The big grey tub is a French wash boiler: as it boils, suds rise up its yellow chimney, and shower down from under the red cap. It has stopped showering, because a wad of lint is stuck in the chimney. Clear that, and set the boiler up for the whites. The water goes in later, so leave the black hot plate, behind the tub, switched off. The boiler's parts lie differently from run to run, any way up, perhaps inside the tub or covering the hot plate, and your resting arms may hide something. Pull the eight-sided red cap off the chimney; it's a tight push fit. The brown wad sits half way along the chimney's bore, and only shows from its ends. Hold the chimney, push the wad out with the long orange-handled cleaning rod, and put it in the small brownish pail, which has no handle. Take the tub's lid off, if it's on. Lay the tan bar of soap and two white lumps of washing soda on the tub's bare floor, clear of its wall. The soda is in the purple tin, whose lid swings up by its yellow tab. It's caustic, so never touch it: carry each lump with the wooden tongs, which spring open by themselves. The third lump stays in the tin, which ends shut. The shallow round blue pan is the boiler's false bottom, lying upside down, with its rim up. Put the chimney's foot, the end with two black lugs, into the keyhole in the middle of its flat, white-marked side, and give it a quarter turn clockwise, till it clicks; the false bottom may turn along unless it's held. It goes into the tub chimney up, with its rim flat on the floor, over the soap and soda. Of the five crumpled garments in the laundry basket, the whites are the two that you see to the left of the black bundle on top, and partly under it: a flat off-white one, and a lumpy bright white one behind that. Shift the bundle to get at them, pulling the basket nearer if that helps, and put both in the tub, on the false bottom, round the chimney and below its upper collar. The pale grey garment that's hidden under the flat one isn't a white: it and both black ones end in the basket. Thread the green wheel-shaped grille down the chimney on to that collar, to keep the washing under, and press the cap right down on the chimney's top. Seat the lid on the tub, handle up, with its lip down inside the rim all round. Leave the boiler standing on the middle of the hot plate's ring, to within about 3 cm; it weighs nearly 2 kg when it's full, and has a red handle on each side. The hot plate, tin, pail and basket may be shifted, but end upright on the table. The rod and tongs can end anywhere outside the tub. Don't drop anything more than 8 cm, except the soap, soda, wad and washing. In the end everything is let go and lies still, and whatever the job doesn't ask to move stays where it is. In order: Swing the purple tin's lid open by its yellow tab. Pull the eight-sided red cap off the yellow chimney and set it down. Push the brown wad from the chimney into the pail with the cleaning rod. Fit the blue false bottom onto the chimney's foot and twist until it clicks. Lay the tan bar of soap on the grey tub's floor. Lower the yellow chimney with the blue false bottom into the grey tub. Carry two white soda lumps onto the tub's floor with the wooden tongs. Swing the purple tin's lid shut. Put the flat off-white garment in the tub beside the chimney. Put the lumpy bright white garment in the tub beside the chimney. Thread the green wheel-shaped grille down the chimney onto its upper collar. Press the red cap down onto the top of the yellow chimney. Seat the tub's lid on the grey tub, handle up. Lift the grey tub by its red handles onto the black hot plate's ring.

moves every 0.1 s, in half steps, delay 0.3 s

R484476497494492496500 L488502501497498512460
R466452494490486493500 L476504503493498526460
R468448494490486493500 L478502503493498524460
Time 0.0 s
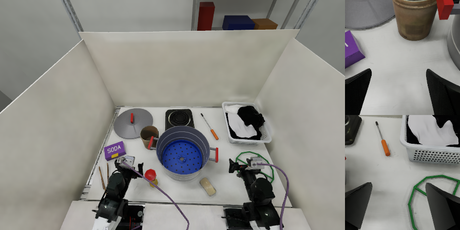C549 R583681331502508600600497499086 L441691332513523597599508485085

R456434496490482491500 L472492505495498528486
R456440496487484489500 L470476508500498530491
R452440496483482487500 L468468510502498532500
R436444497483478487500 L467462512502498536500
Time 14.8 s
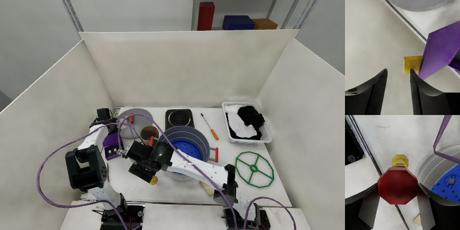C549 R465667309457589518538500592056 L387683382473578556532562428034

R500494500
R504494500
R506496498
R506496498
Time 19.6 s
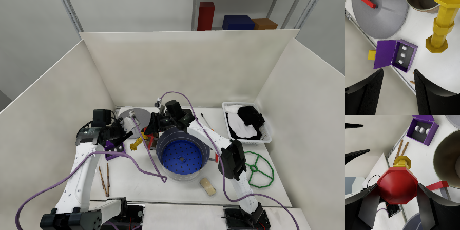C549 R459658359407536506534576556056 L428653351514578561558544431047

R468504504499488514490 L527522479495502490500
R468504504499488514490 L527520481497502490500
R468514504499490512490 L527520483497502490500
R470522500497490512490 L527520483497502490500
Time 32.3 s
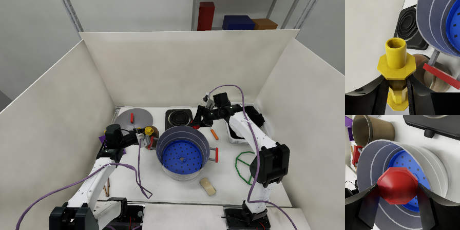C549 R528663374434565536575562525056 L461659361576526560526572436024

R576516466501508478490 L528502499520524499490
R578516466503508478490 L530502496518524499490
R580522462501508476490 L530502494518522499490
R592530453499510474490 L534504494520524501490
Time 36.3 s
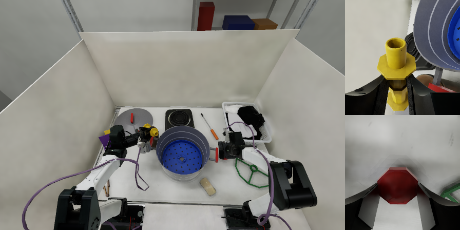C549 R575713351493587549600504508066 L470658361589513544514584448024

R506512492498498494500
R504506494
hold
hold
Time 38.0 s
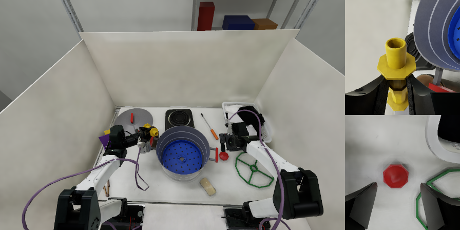C549 R577694355497586551600498508058 L470658361589513544514584448024

R472486549492482490500
R467498556498480492500
R461506564500480494500
R472502549502484496500
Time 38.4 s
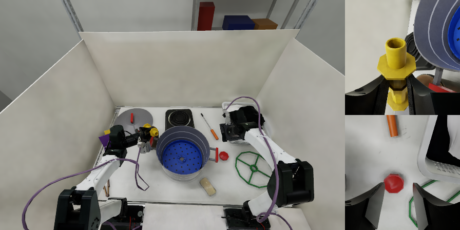C549 R575685365499586551599493515045 L470658361589513544514584448024

R477506557504488496500
R479510565508488494500
R472516584510488493500
R475512567508490496500
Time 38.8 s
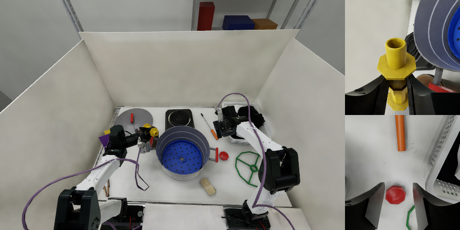C549 R570689373497588548597490524045 L470658361589513544514584448024

R485514563508494494500
R495506558510496493500
R497504564512498493500
R497508558510498493500
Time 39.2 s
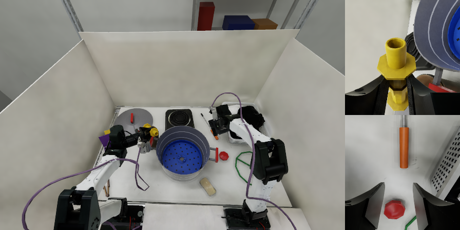C549 R566695381497588547595487530045 L470658361589513544514584448024

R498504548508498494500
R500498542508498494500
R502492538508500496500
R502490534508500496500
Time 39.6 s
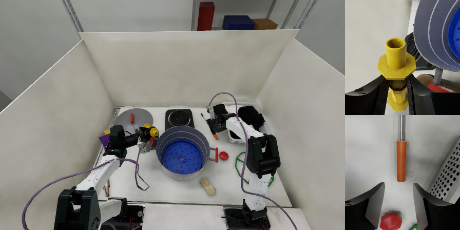C549 R566700387499588548593483531045 L470658361589513544514584448024

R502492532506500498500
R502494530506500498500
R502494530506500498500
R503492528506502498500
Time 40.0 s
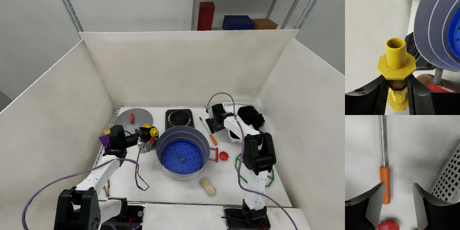C549 R566702391501587548593481532045 L470658361589513544514584448024

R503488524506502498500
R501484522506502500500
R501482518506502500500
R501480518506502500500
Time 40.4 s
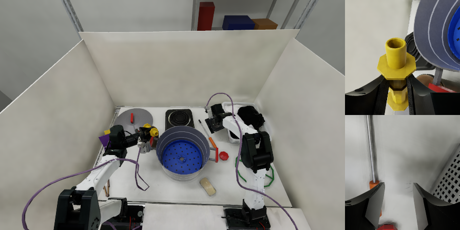C549 R567704393503588548592479533045 L470658361589513544514584448024

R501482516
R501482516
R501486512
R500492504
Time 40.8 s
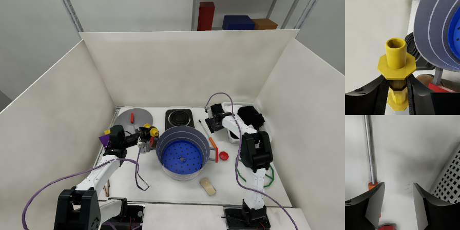C549 R567704393503587549592479532045 L470658361589513544514584448024

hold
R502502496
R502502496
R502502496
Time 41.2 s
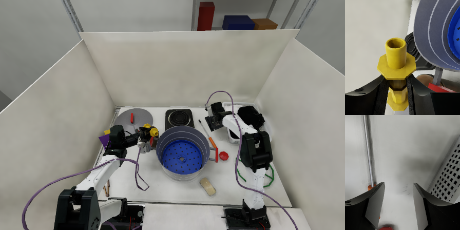C549 R567702396503586551592478531045 L470658361589513544514584448024

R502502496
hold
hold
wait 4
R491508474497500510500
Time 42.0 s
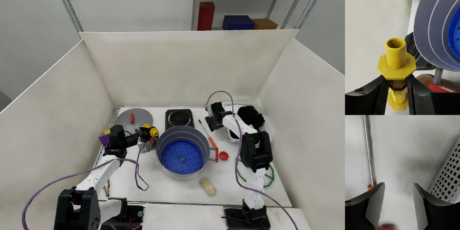C549 R567702395504586550592478531045 L470658361589513544514584448024

R483514449495500518500
R474520423491502528500
R466506414494502534500
R467474452506504532500
R467472472512504531500
R469486480512504529500
R475498479509502524500
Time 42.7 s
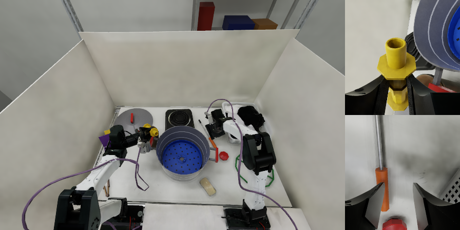C549 R566711382498592540594488533045 L470658361589513544514584448024

R481508487507502518500
R484504503511502513500
R487496511513502511500
R488500509511500511500
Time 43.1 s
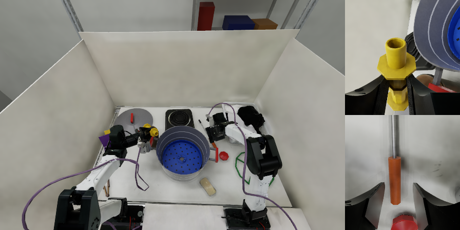C549 R563712376491591540595496531045 L470658361589513544514584448024

R490504507508500510500
R490508505508500510500
R492510502506500508500
R492514502504500508500
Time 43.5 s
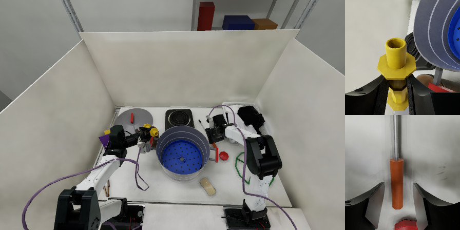C549 R562714376489590541595497531045 L470658361589513544514584448024

R494516502504500508500
R494520500502500508500
R494520496500500506500
R494518496
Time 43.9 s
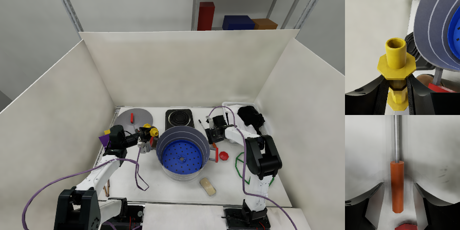C549 R562715377488589544595498531045 L470658361589513544514584448024

R494514496
R496510496500502506500
R496510496500502506500
R496510496500502506500
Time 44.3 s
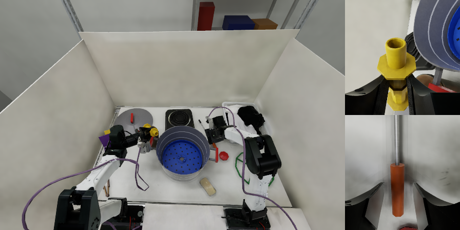C549 R562716377488589544595498531045 L470658361589513544514584448024

R496510496
R496510494
R498510492
R498510492
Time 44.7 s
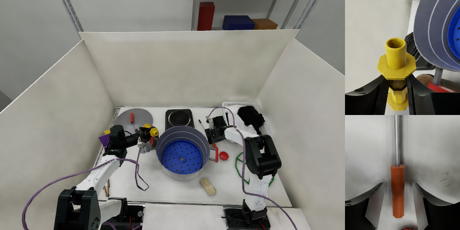C549 R561716378487588545595498531045 L470658361589513544514584448024

R500510492
R500510492
R500508492
R500510492498500500460
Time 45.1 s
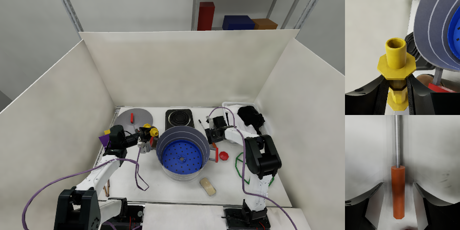C549 R561716378486588545595499530045 L470658361589513544514584448024

R500508492498500500460
R499510490496500500467
R501510486494498500482
R501510486494498500482
R501510486494498500482
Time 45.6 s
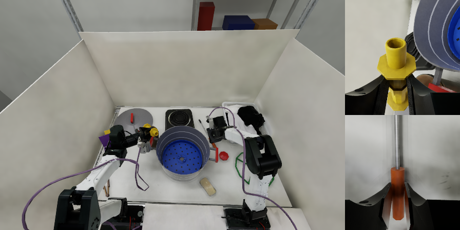C549 R561716379486587547595499530019 L470658361589513544514584448024

R501484486494498498490
R501460486494498498490
R501444486494498500490
R501428486
R502422494
R500416502
R501424510508500500490
R499430516510500501490
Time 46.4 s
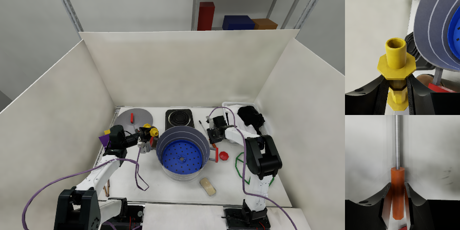C549 R561715376486589543595501530019 L470658361589513544514584448024

R497434520512500501490
R497434524514500501490
R497436524514500501490
R497436526514500501490
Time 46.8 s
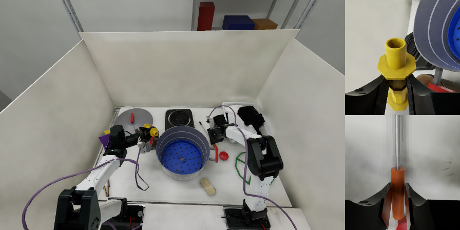C549 R561713374486591539595501531019 L470658361589513544514584448024

R497440526516500501490
R499456522512500501490
R501482510506500500490
R502504502
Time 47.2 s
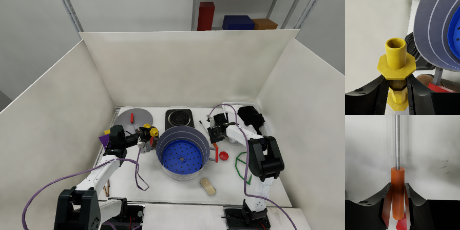C549 R561709375486590541595501531019 L470658361589513544514584448024

R502514496
R502514496
R502514496
R502514496
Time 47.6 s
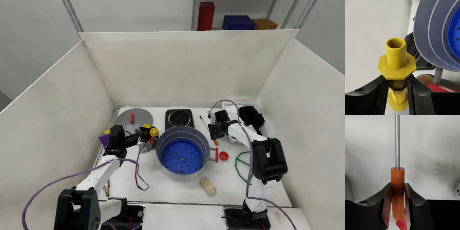C549 R561704378485588545595501531019 L470658361589513544514584448024

R502512496
R502512496
R502512496
R502512496
R502512498
R502512498 L502500502504498496490
R502510498 L502500504510494492490
R500506498 L504498502515492487490
L506490500521492483490
L506478504519494487490
L502474508518496491490
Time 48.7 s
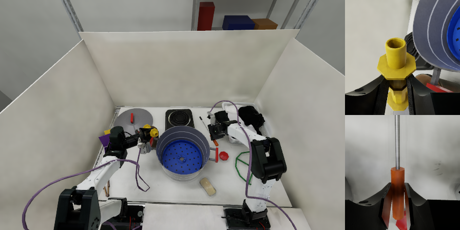C549 R561705377485589544595501531019 L469660360588512546516584448024

L501474512514498495490
L500484508508498496490
L500494508
L500498506
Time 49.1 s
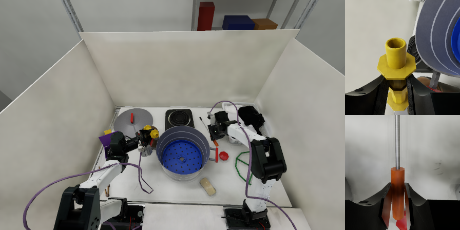C549 R561705377485589544595501531019 L470659360588504548521586453024

L502500504
L502502502
hold
hold
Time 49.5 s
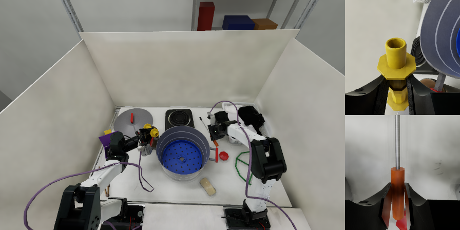C549 R561706377485589544595501531019 L470658360588502548523587455024

hold
hold
hold
hold
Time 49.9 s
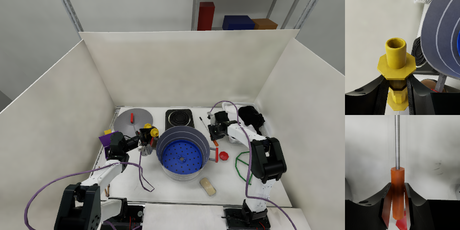C549 R561705377485589544595501531019 L470658360588501548523587456024

R494466502501504512490
R490434505501506522490
R480390497500510536490
R470346494500514548490
R472360493502512542490
R461352472498512546490
R449358451490512549490
R436360425479512553490
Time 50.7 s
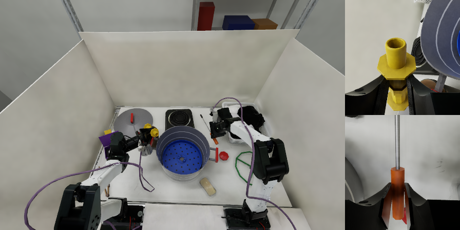C549 R560697378477587544596512527019 L470658361587501548523587456024

R428352414475514553490
R442382429480510543490
R432396415474508541490
R419408402468508540490
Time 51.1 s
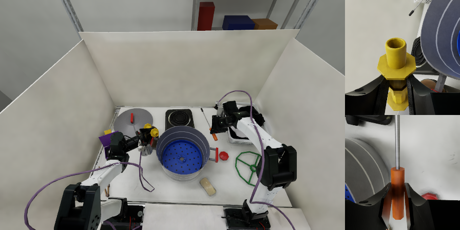C549 R554680374464582544593530520019 L470658361587501548523587456024

R409416397464504540490
R407414399466504538490
R415414406470504536490
R438428429477504527490
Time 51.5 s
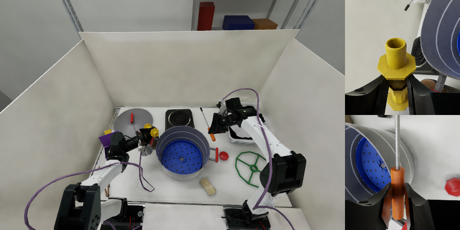C549 R547669365453580537588546511019 L470658360587501548523587456024

R438432429477502527490
R436432427475502529490
R426428420474500531490
R438432431479498527490
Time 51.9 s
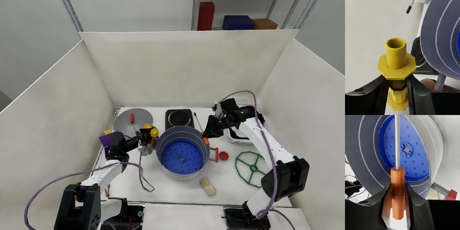C549 R536663354445579528582557502019 L470658360587502548523587456024

R440432427477498527490
R440430425475498529490
R434426417472496531490
R446432427477496527490
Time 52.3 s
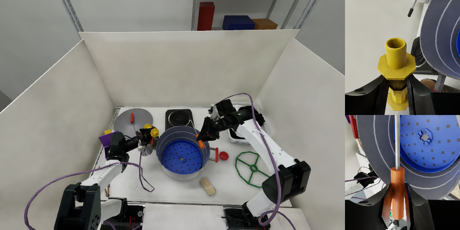C549 R527658347438576521577564496019 L470658360587502548523587455024

R440422417472494531490
R433412405466492536490
R424398388460486542490
R424384378458484546490
